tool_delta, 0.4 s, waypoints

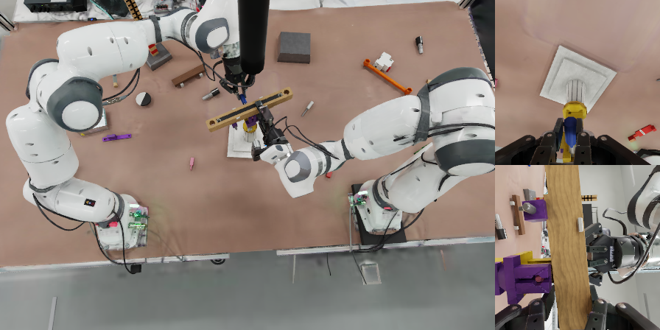R 37 886 485, -40 1 92, 0 -100 1, 44. L -25 912 548, 14 92 -36, 92 1 40, 16. Camera 1164, 0 96 29, 100 0 0

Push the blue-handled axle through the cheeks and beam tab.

R500500499500500500501 L479500509500499500484
